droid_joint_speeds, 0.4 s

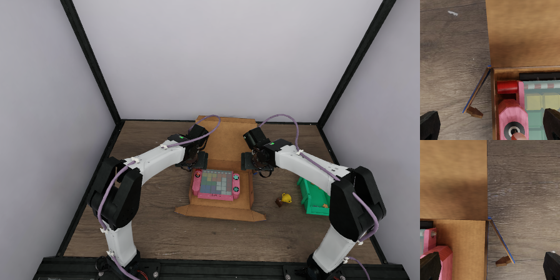R joints 30 100 75 -40 14 28, 379 -138 111, 47 -2 -88, -3 -100 1, 73. L joints -31 105 80 -42 -12 -23, 388 118 103, 44 -2 -90, -8 -100 -2, 74. Camera -130 48 804, 68 0 -73, 2 -100 1

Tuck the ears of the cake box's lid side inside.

[-0.01, 0.01, 0.01, -0.01, 0.00, -0.01, 0.16, 0.00, 0.00, 0.00, 0.00, 0.00, 0.01, 0.16]
